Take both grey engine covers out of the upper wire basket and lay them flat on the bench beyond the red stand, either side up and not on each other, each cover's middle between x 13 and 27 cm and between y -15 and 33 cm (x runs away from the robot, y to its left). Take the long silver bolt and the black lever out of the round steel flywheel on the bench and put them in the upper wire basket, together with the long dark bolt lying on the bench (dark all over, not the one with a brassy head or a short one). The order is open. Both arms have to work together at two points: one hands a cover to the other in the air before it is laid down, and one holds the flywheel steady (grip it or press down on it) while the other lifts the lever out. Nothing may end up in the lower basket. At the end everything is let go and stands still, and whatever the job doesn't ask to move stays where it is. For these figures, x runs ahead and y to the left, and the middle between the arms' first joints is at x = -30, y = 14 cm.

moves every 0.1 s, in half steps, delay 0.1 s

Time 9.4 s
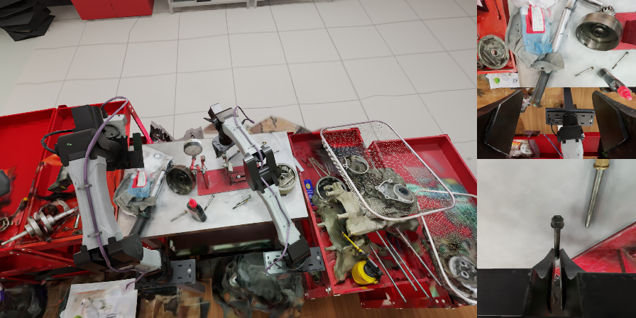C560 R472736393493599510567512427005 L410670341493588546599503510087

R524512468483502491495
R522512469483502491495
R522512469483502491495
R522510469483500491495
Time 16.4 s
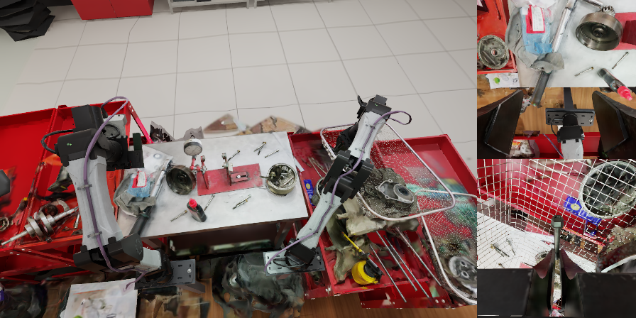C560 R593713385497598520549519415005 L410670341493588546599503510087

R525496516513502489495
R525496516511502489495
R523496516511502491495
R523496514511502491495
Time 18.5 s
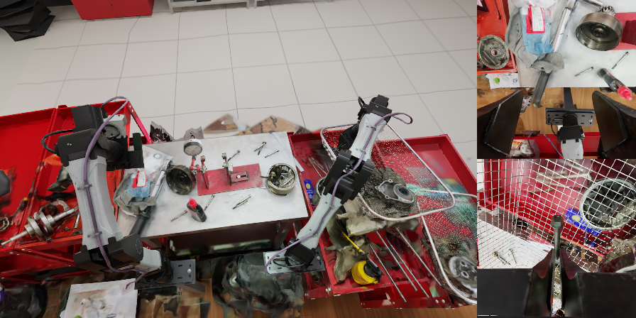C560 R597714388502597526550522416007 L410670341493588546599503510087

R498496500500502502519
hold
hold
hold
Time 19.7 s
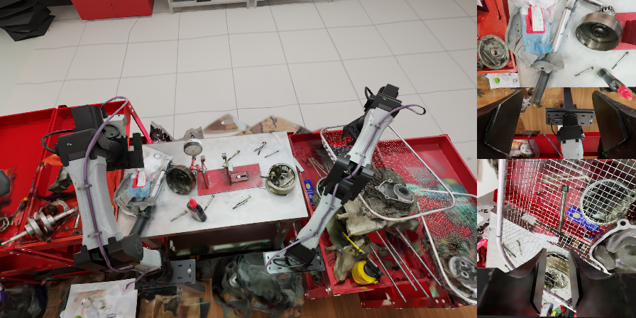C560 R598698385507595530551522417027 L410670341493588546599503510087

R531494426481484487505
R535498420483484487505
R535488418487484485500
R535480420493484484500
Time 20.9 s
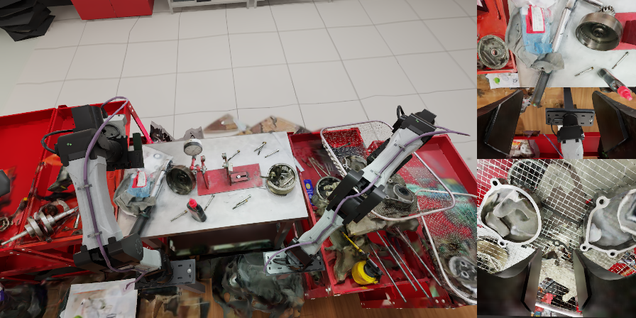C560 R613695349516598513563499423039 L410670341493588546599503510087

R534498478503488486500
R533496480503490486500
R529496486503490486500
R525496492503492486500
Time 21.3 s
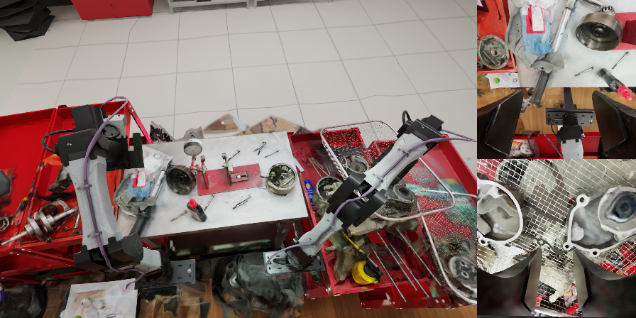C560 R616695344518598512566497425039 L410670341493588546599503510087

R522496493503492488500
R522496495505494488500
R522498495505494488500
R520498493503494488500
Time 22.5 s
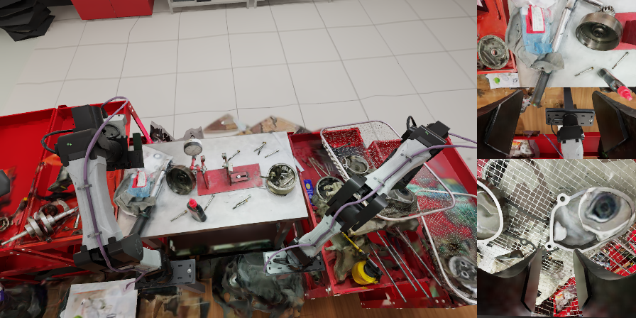C560 R620696339522597512569493428039 L410670341493588546599503510087

R504496506
R502500504
hold
hold
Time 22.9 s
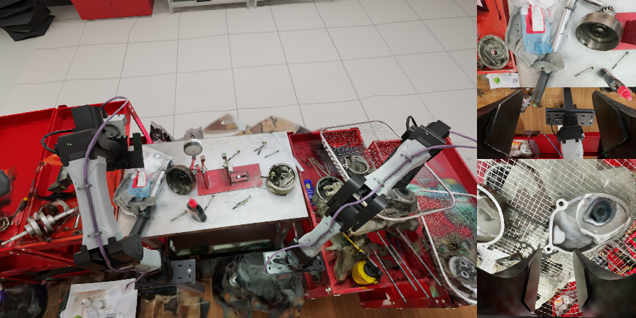C560 R621695340524596514569493428039 L410670341493588546599503510087

hold
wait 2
R500514502494498500500
R502526504490496497500
R504532502490496497500
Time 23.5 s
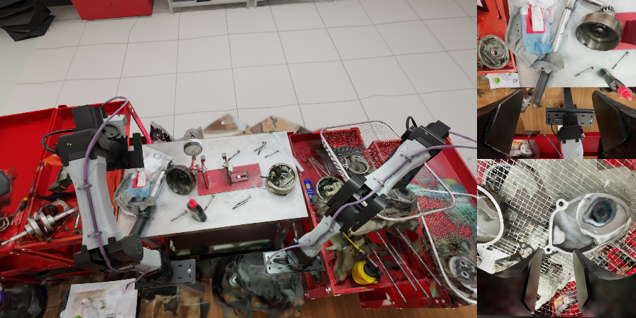C560 R621696340524596513569492428039 L410670341493588546599503510087

R506532504492496497500
R506520506496496496500
R508510507
R506504506
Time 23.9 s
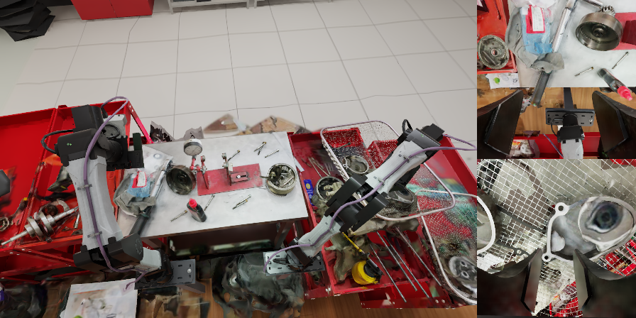C560 R621700339524597510570490429039 L410670341493588546599503510087

R504498506
R502498506
R500500504
R500504504
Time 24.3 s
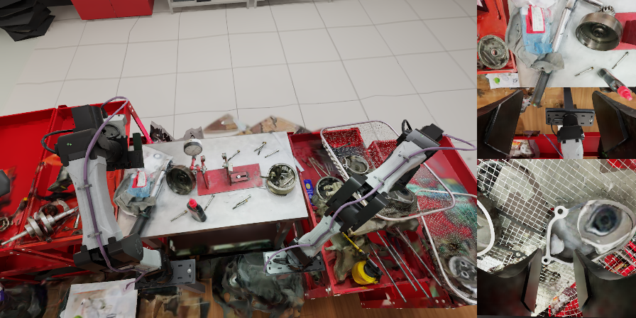C560 R622701340525596510570489430039 L410670341493588546599503510087

R502510502
R502514500
R502516500
R502514500
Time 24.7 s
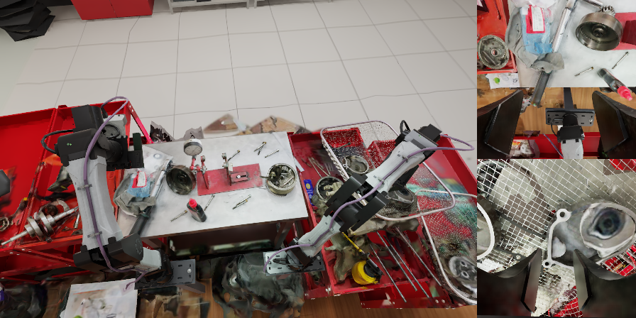C560 R622702340525596509571488430039 L410670341493588546599503510087

R502514502
R502514502
R504514502
R504508502
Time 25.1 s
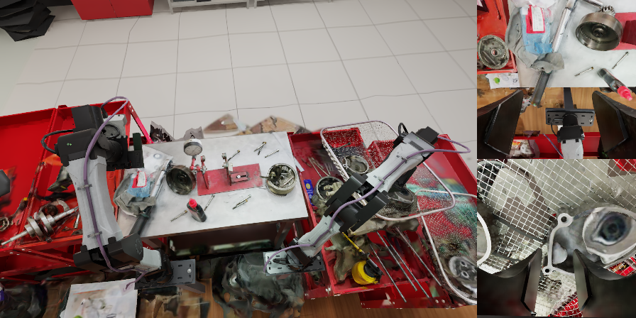C560 R622705340525596509571488430039 L410670341493588546599503510087

hold
R502498500500502500460
R500498500500502500460
R500498500500502500475
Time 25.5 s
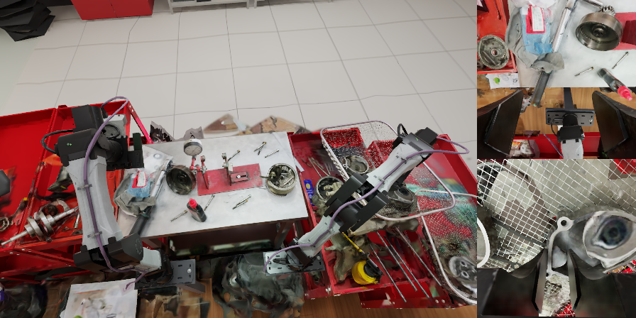C560 R622706340525596510571488430025 L410670341493588546599503510087

R500500500500502500475
R500500500500502500475
R500482500
R498462500
R496440500
R492428497
R486442493496500506490
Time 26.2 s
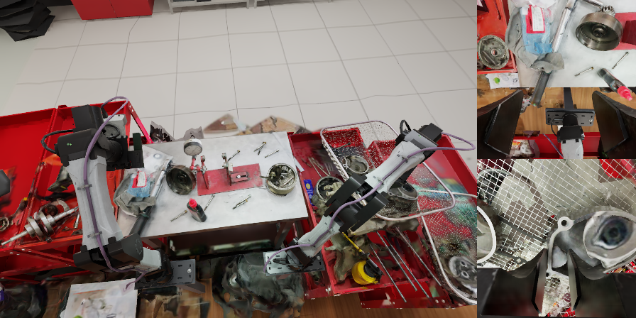C560 R623699342529595513570488430025 L410670341493588546599503510087

R481460489491500509490
R481490487489502513490
R485510489489502515490
R489522491489502513490
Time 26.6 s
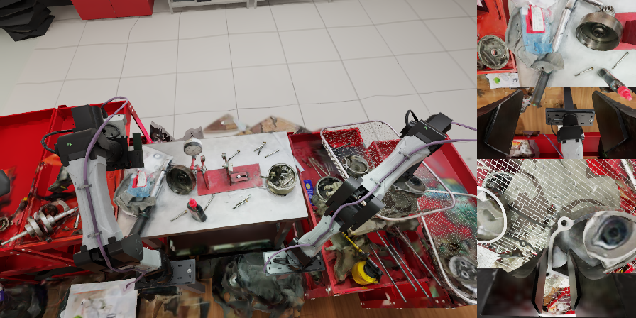C560 R622689341531594514570487430025 L410670341493588546599503510087

R494522496491502511490
R496518498493502510490
R498518500493502510490
R498514500493502508490
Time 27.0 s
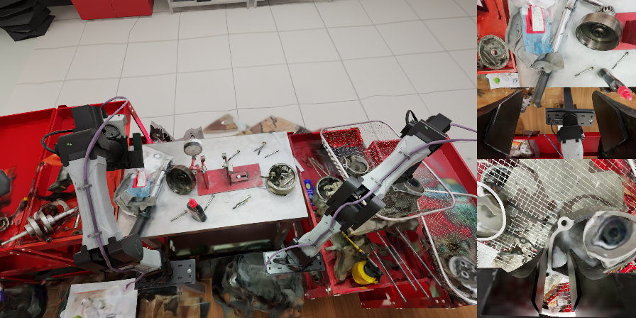C560 R621690341528595512571488430025 L410670341493588546599503510087

R498508500
hold
R498496498
hold
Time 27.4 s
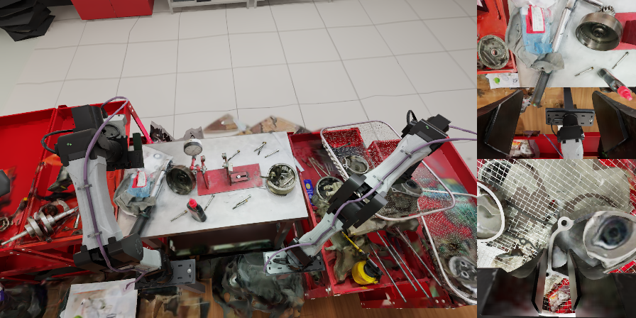C560 R621692341525596510570488430025 L410670341493588546599503510087

hold
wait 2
R488478505502496498490
R471460510504494496490
R453448519506488494490
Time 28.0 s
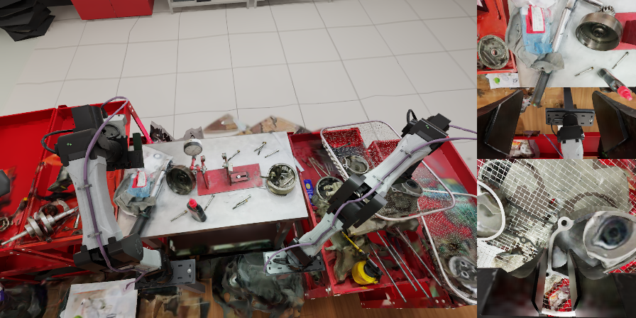C560 R621691341526596510571488430025 L410670341493588546599503510087

R436446524509484493490
R424444525511480491490
R418436525515478487490
R416440525517478487490
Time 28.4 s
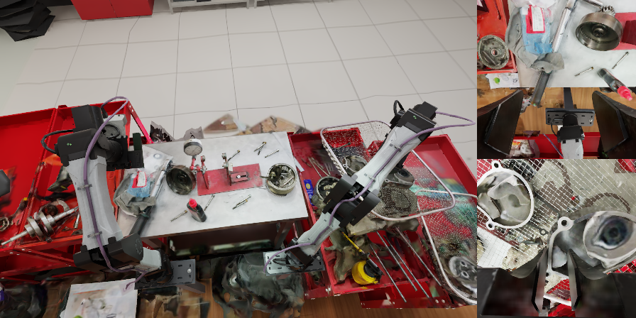C560 R612685348527595515577488438025 L410670341493588546599503510087

R416454525517478489490
R420470529515478491490
R424478533514478493490
R427482541517480491490
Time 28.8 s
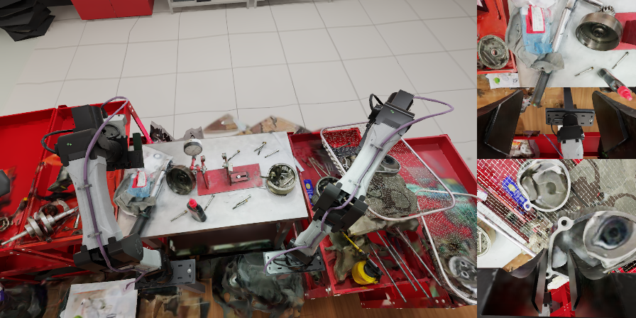C560 R598679352528593524585488449025 L410670341493588546599503510087

R431482546519480491490
R433486550521482491490
R434488552521484491490
R434492554520486493490
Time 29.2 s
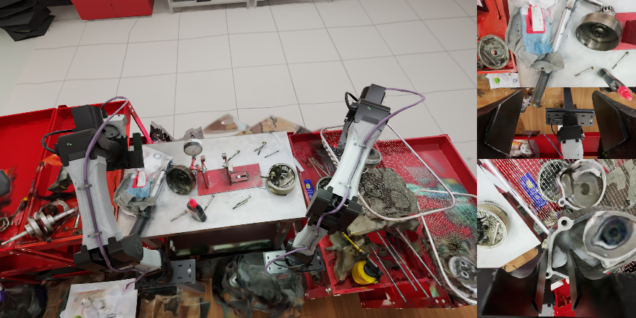C560 R584678358525592530591488460025 L410670341493588546599503510087

R434494556520486495490
R436496556520486495490
R436498556518488495490
R434500556518488497490
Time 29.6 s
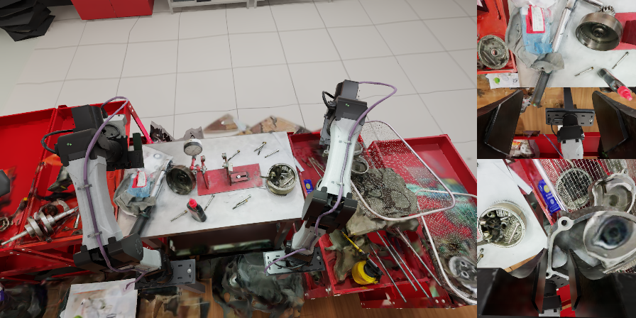C560 R571679365522591535595489470025 L410670341493588546599503510087

R434504558516488499490
R436512560514488499490
R436520562512490501490
R435528568510490501490
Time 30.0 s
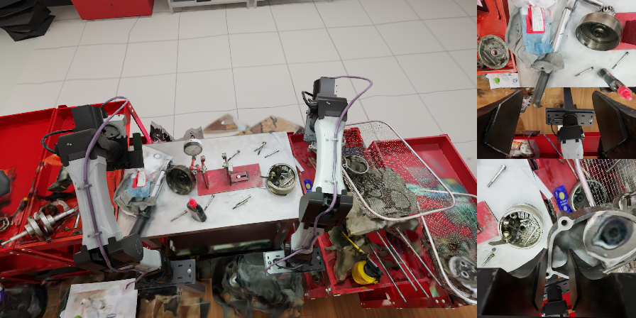C560 R559679371518590540597490478025 L410670341493588546599503510087

R433532570508490501490
R433530570508490503490
R431524570510490503490
R431518572512490503490
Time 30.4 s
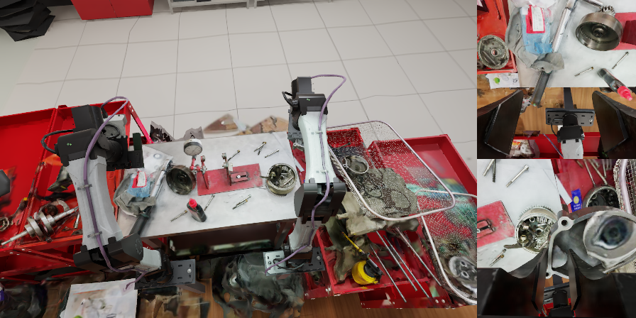C560 R547686377515591538599490486025 L410670341493588546599503510087

R431514574514488503490
R429516572514488503490
R427520569512488505490
R425522567512488505490
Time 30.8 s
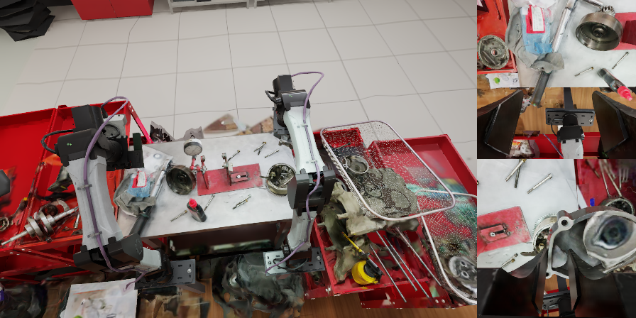C560 R535690384511592539599491494025 L410670341493588546599503510087

R425522567512488505490
R424524565512488505490
R422524565510488507490
R420528563510486507490
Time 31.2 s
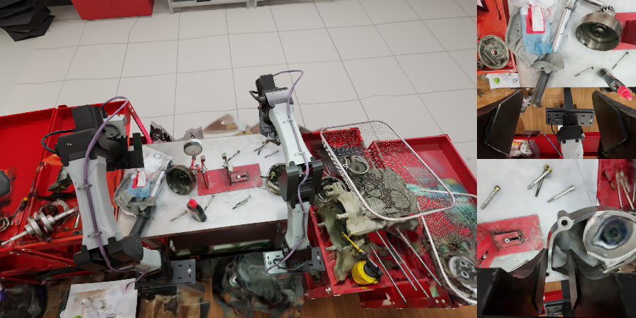C560 R523694391507592539600491502025 L410670341493588546599503510087

R420530559510486507490
R419536549508484507490 L521504489500506502500
R417536551507484509490 L539506481502512504500
R415536551507482511490 L560510470502518506493
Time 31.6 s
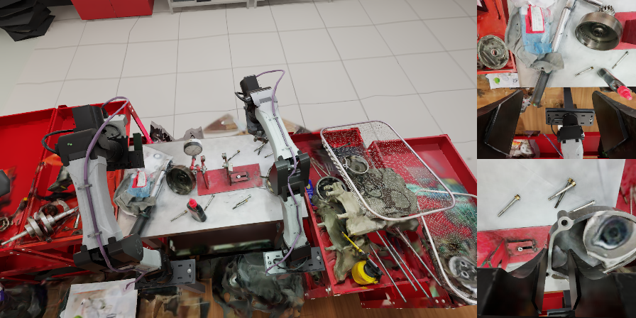C560 R512700396504592539599491510025 L412671341494589546600502509087

R413538548507482511490 L567504462507520509493
R411544540505480510490 L566500464509518509491
R409546536505480510490 L564502466509516509495
R410550530505478510490 L564506472509516509492
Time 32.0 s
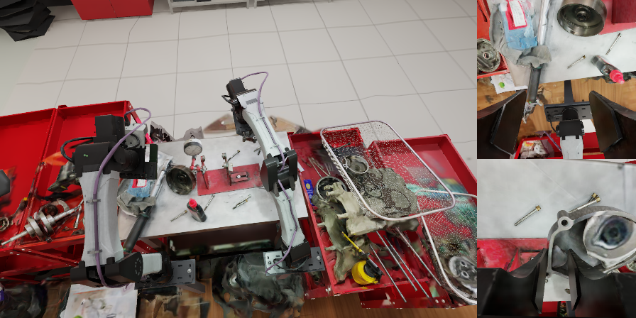C560 R500707400500592539598493518025 L424672335498589546600505494078

R410552528505478510490 L564512474507514509495
R414554524505476512490 L564512474509514509491
R414556524507476512490 L562510476510512507494
R416560523507476512490 L562512478512512507491
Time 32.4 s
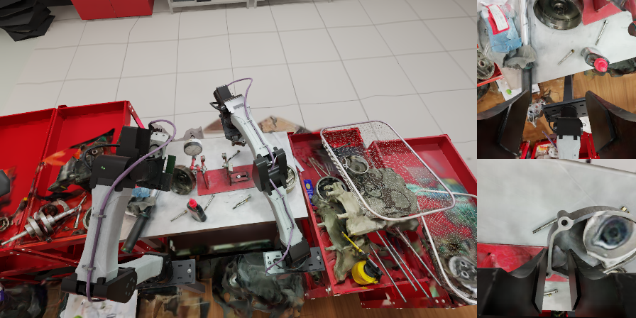C560 R488715401495593537596495527025 L436675329502588548597509479069

R417568519505476510490 L561512482512510505494
R421586515503476508490 L563516484512510505490
R425596511501476508490 L563516488512510505494
R435596512501478508490 L563518492512510503490
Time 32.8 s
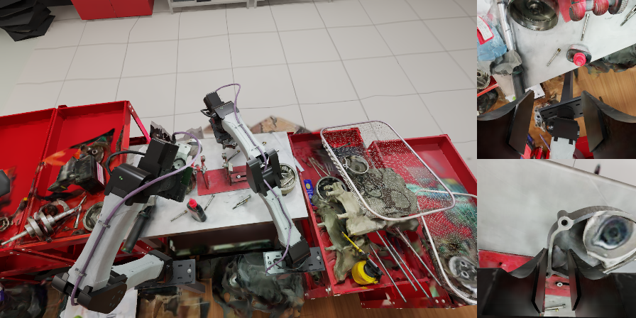C560 R478723401490592537594496535025 L448678325506587549593513466058

R443588516503480508490 L560516496512510503493
R459564519505486508490 L538510502512502501495
R469552518503488508490 L536510506512502499492
R475542516503490508490 L532512508510500501492
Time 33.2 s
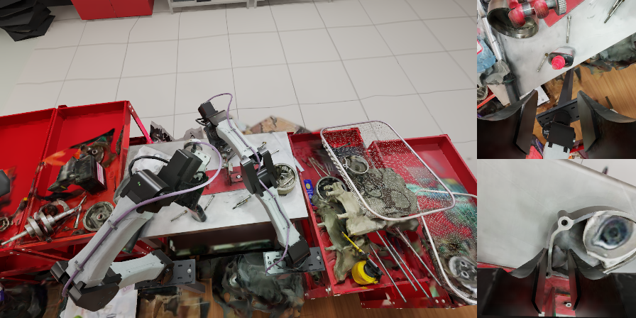C560 R472734401487593536591497541025 L458681322509586550589515457048

R479540515503490508490 L534514508508502501495
R481540511504492506490 L534512508508504501500
R484540507502492506490 L527514512506502500494
R483532509502492506490 L521514511506500500494
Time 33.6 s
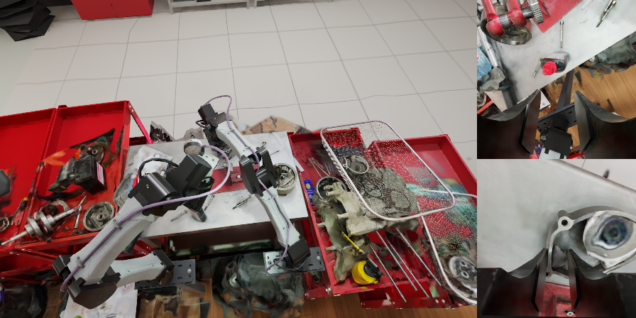C560 R471737401486592536591497541025 L463682322512585552587516454042

R483528509504492506490 L519512511506500500500
R483528509504492506490 L517510511
R484532507502492506490 L519510511504500500500
R484528507502492506490 L517512511504500500500
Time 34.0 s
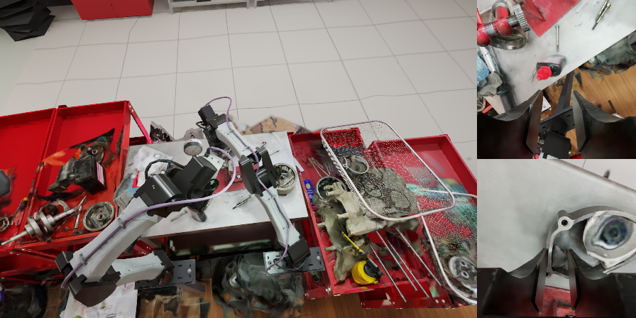C560 R471738401486592536591497542025 L466684322513584552586516452037

R483524509502492506490 L513510509
R486524507502492506490 L507508509
R486524507502492506490 L503506508
R486524507502492506490 L501506508
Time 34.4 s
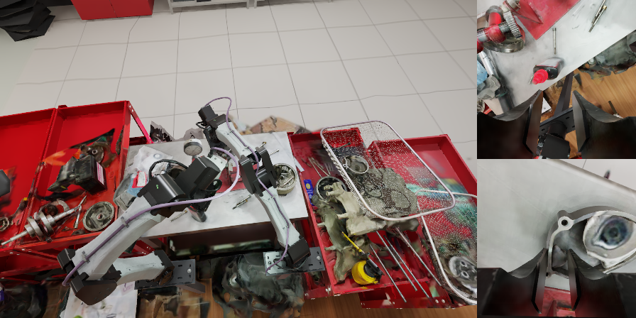C560 R471738402486592536591498542025 L468684323514584552585516451037

R486524505502492504490 L502506506
R488522505502494504490 L502506506
R492516505 L502504506
R494508504 L500502504
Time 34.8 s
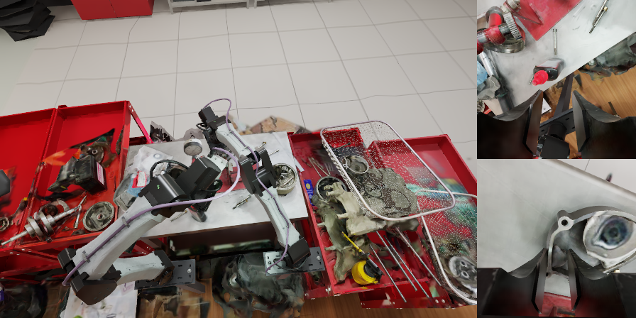C560 R469741402484592537590499544025 L468685323513584553586517451037

R496506500
R498504498
R500504496
R500504496
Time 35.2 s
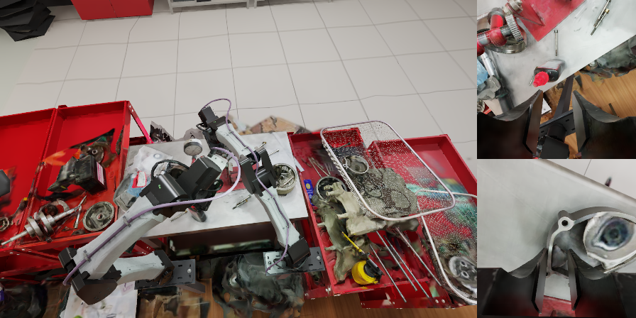C560 R469741403483591538589499545025 L468685324513583554586517452037

R500504496
R500504496
R500504496
R500502496
R500502496
R500502496
R500502496498500500514
R500502496496500500513
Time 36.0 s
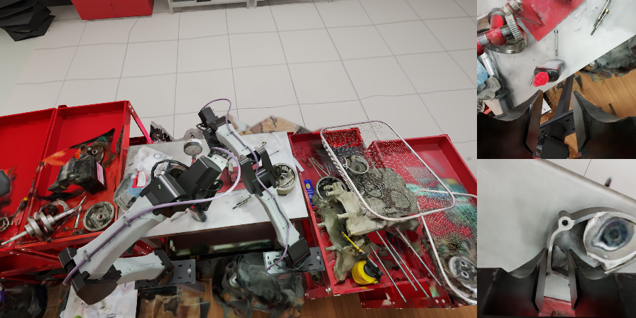C560 R469741403483591538589499545025 L468685324513583554586518452037

R500502496498500500512
R502496500
R504496500
R504496500
R504480498
R506462494
R515440491498502502500
R521418487498502504500
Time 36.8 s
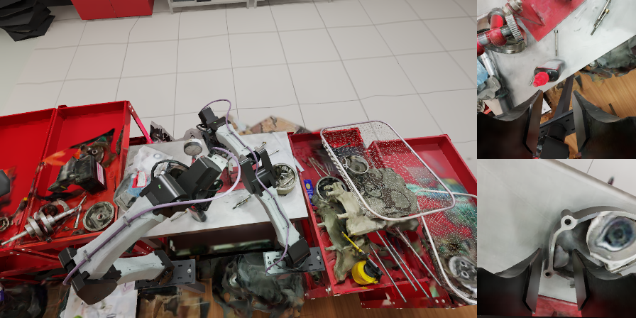C560 R469742402482592536589500545037 L468685324513583554586518452037

R541404491495502516500
R558390498492502528500
R580392505491504540495
R599404515489506547495
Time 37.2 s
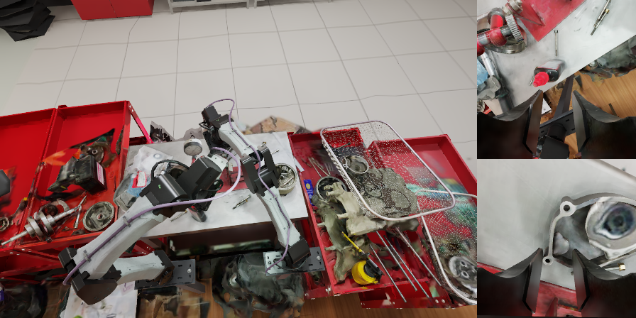C560 R472738399476593529589509545036 L468685324513583554586518452037

R599428515491502551495 L520512505500508500492
R583442517494498554500 L542522509500514500492
R570444509501492552500 L563534518500520500485
R562434502505490548500 L578540527500524500490
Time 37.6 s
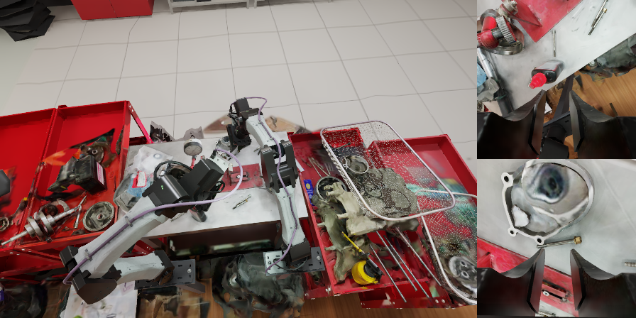C560 R490736400459589519588533534031 L471687323514584553585518450028

R563420492511486541495 L584542534500530500484
R565412488514486535495 L588540534500534500490
R567410480516484527495 L590536536500540500485
R568414470513482521500 L592536534500544500491
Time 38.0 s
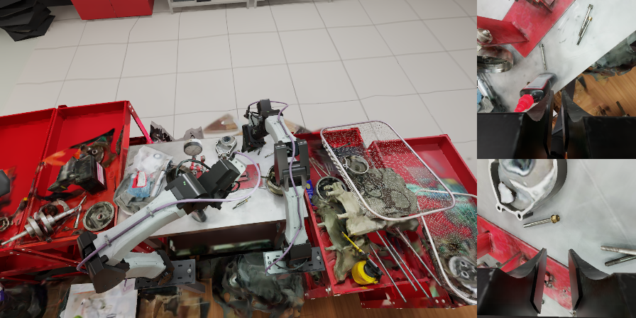C560 R501734398444581515580549533027 L481694327518585550578519440007

R569418454509482513500 L594534536500550502500
R570422440505480508500 L596528536502554504500
R569424428504480502500 L598518536502558504500
R569422424502480500500 L600510539504560504500
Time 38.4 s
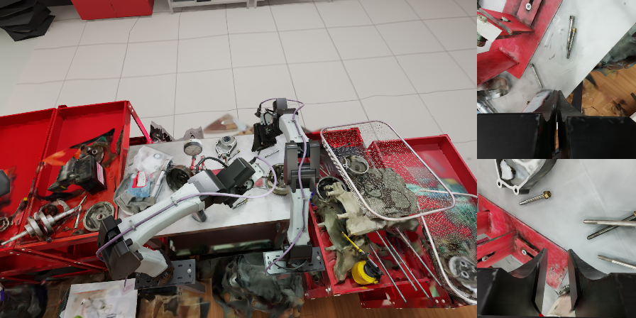C560 R512728395439578514575553539025 L491702332522587544562522425000

R569424418502480496494 L594504538504560504500
R570426416502480494494 L590506536504560506500
R570430410500480494500 L584508532503560508500
R572434411501480492500 L580510529505560508500
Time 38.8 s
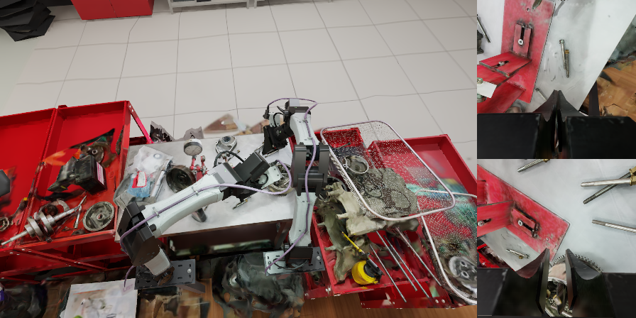C560 R522722387439579509573551545020 L503705337528588537540525412000

R572442407501480490500 L576514527505562508500
R574448405499480486500 L576516527505562510500
R560466410499480486500 L578522529507562511500
R547482419499482488500 L578526529507562511500
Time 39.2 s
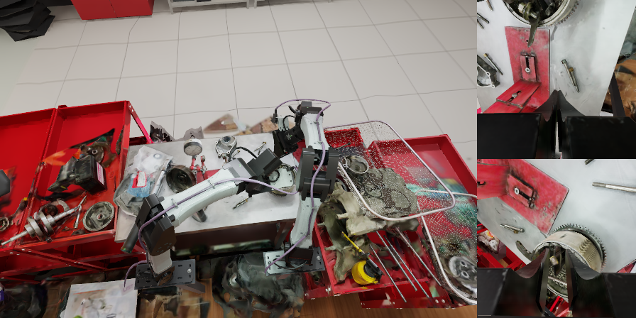C560 R532718378441581505571548550020 L513708342531589532514529405000

R530486436499486492500 L555522518503546508500
R519480455500490494500 L549524515504540506500
R516470471502494496500 L545524515502534504500
R514466473 L549524515502534502500
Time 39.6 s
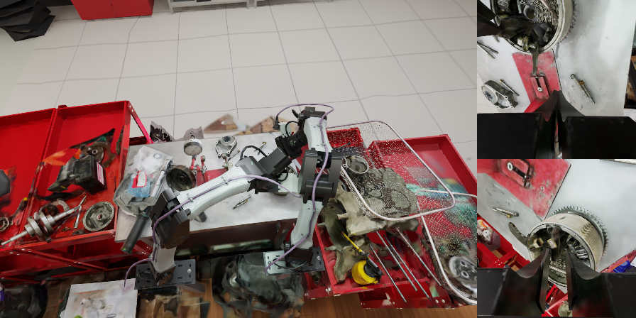C560 R535720372444583501570547554020 L520712345532590528493532406000

R512466473 L547526515502530502500
R512466473 L539526511502524500500
R510470475 L535520510500518498500
R507480480 L536518508500516496500
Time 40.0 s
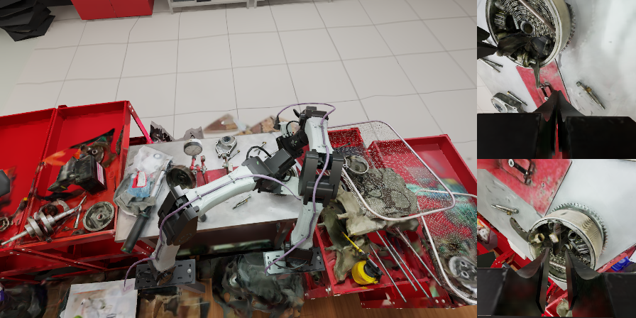C560 R536718371444583502570545556020 L523715347532591526482533407000

R503494486 L533520510500514496500
R501502492 L533520510500512496500
R498504498 L532522508498512496500
R500504502 L530520506498510496500
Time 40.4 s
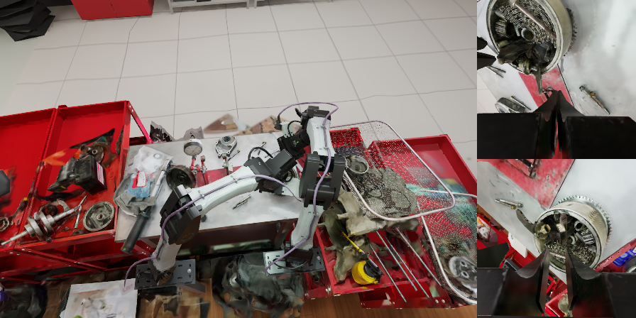C560 R537716369445583501569546556020 L525717348532591526478534408000

R500504504 L528516504498510496500
R500504502 L524510504498508496500
R500504504 L522510503496508496500
R500504504 L520510501496506496500
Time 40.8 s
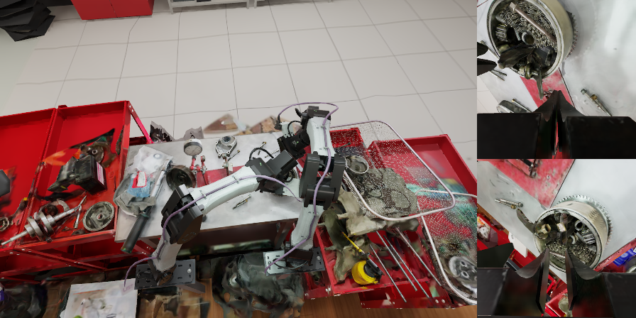C560 R537716369445583501569546556020 L526718348533591526477534409000

R500504502 L520510501496506496500
R500504502 L518508503498506498500
R500504502 L514502503
R500504502 L508498503
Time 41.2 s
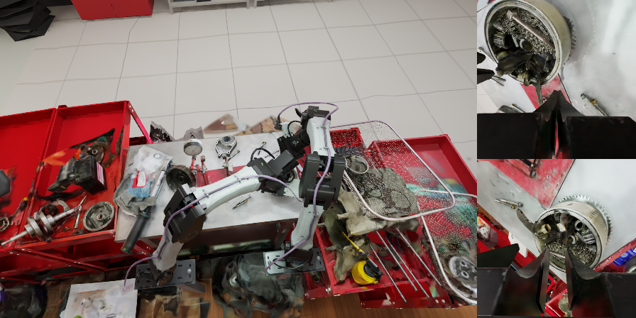C560 R537716369445583501569546556020 L527720348534591524475533409000

R500504502 L502496500
R500502502
R500504502
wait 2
R491518507 L510510505
R485534511500496500500 L520522507
